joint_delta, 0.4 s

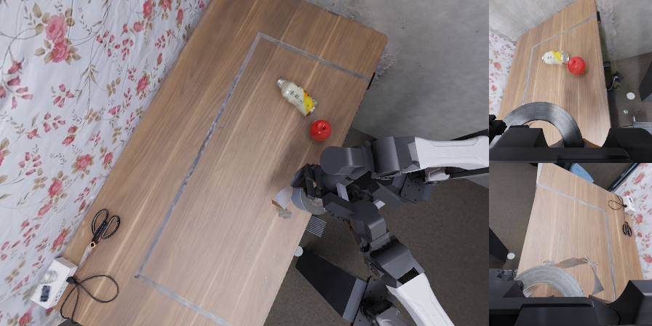R joints 29 111 122 -63 -25 -63, 401 14 259, 28 63 -72, 92 4 39, 54. L joints -36 85 78 -39 17 57, 319 0 215, 37 -63 -68, -88 0 -48, 25. Camera 519 143 987, 8 -16 -98, -91 -43 0

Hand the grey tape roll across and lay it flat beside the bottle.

R493486478535511503501 L502499504497504500490
